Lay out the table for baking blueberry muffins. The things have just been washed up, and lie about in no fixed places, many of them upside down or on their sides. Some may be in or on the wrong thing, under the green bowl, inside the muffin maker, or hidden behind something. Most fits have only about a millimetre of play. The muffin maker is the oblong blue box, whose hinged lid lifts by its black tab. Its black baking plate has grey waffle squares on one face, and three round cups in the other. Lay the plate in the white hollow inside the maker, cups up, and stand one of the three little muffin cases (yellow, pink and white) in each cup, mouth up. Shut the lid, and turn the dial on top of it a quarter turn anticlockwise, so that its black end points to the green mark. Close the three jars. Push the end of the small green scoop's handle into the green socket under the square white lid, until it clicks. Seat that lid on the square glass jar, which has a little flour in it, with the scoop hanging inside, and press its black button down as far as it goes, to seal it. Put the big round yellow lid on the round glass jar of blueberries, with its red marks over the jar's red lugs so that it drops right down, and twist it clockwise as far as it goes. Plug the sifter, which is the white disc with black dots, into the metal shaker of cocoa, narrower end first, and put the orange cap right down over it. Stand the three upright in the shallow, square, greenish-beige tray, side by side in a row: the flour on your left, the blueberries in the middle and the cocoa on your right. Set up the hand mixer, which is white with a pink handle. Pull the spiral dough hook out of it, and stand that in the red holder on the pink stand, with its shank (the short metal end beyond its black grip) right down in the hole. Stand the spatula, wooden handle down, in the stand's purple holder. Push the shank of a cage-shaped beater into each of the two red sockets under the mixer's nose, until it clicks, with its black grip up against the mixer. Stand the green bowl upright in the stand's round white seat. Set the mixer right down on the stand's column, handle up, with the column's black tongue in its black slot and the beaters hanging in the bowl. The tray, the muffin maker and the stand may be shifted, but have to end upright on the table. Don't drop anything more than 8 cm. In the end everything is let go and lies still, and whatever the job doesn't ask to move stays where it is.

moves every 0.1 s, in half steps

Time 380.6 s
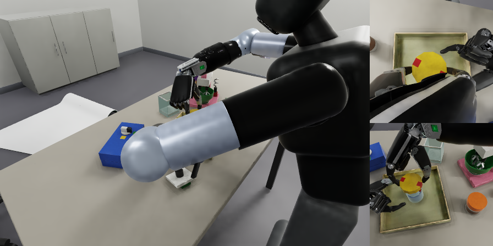C534 R508598416545585474456496410060e560549459 L506607406533525591594500466067e487557322

R500522497511490505490
R499512498 Le494486509
Le494486509
hold
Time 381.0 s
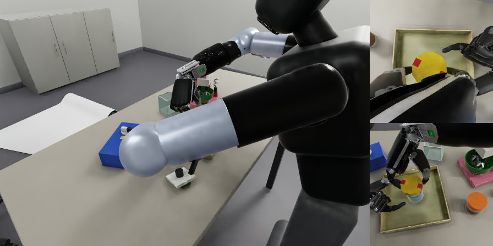C534 R508600416545587478458499409060e559549458 L506607407533525591594500466067e487556323

hold
hold
hold
hold
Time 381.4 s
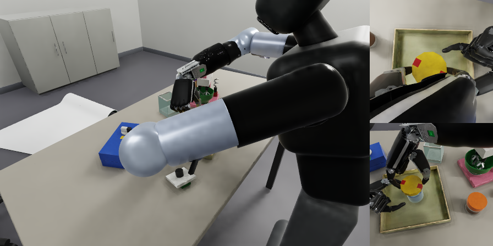C534 R508600416545587478458499409060e559549458 L506607406533525591594500466067e487556323

hold
hold
hold
R500492500499504498490
R498486501499508496490
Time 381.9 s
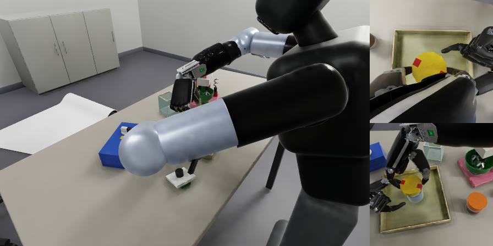C534 R508600416545586477457499410060e559548458 L506607406533525591594500466067e487556323

R500490503499508496490
R500498503499510496490
R500504503500506497490
R500510503e496492495
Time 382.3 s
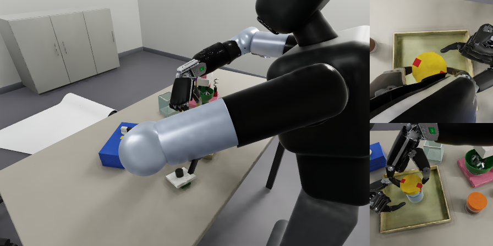C534 R508600416546585475452499412060e559548458 L506607406533525591594500466067e487556323

R500508500e496490495
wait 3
R500500500
R500502500
R500506500
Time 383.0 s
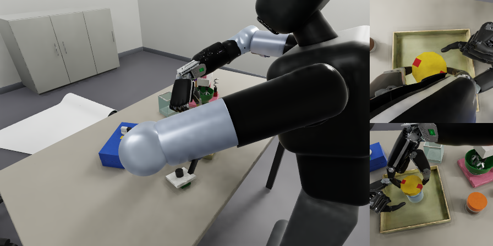C534 R508600416546585475452500412060e559547457 L506607406533525591594500466067e487556323

R500510500
R500510500
R500508500
R500508503
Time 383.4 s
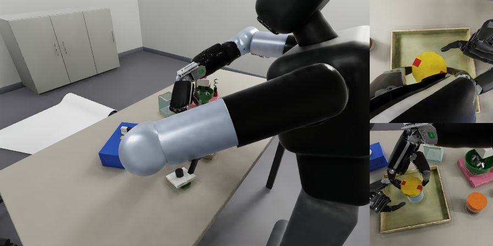C534 R508602416546585475452500412060e558548457 L506607406533525591594500466067e487556323

R500510503
R500510500
R500508500
R501508502
